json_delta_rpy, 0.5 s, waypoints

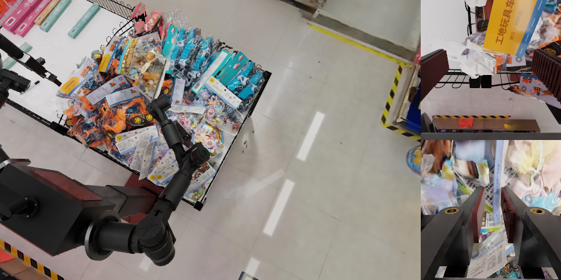R 441 -259 167, -5 -52 -85, 48 -76 43, 18. L 367 472 425, -2 1 -100, 1 -100 -1, 86. Camera 247 -508 1485, 21 12 -97, 47 -88 -1

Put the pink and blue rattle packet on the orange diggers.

{"right": {"position": {"x": -11.5, "y": -3.9, "z": 12.0}, "rotation": {"roll": -5.9, "pitch": 2.1, "yaw": -1.5}, "grip": 0.20}, "left": {"position": {"x": -0.9, "y": 1.8, "z": 2.1}}}
